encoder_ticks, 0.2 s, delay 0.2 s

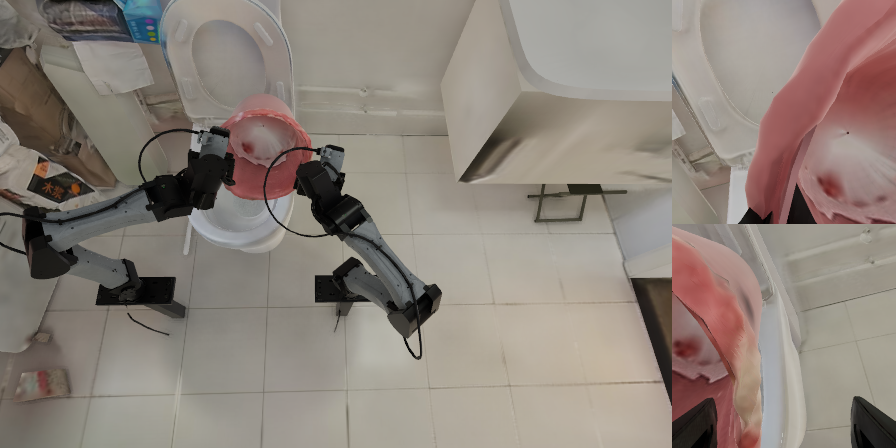R joints 39 47 57 -46 26 38, 242 -209 659, 84 12 -53, -5 -95 -30, 67. L joints -64 83 74 -20 -59 -11, 292 30 704, 97 -5 -25, -11 -97 -24, 5. Camera -256 -205 1505, 38 -6 -92, -2 -100 5
2496,2581,2696,1520,2345,2484,67,1314,2991,2889,1821,1382,1925,5

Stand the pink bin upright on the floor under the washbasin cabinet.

2434,2633,2658,1655,2246,2415,28,1314,2991,2889,1821,1382,1925,0
